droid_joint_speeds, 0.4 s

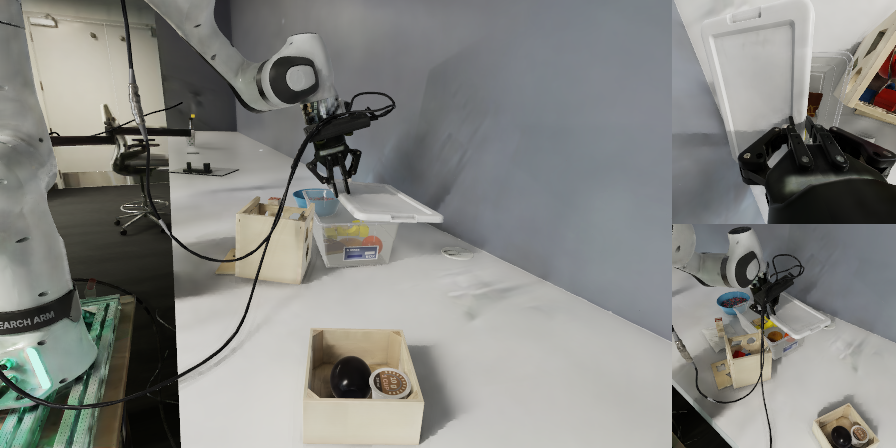R joints 3 1 9 -125 -9 142 -60, 594 113 162, 27 -3 -96, -95 18 -27, 25. Camera 225 -662 366, 40 86 -32, 91 -41 3

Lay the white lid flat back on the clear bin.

[0.10, 0.01, 0.11, -0.01, -0.13, -0.03, 0.33, 1.00]
